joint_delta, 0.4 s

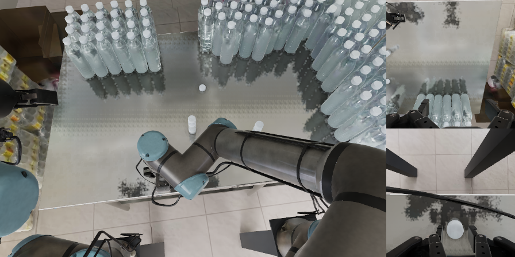R joints 132 -75 121 -136 -90 42, 268 114 28, 0 0 -100, 0 100 0, 43. L joints 73 -126 112 -102 -82 -15, 373 363 413, 47 0 -88, 1 100 0, 87. Camera 55 27 866, 42 -3 -91, -11 -99 -2

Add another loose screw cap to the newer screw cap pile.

R501515507479500501494
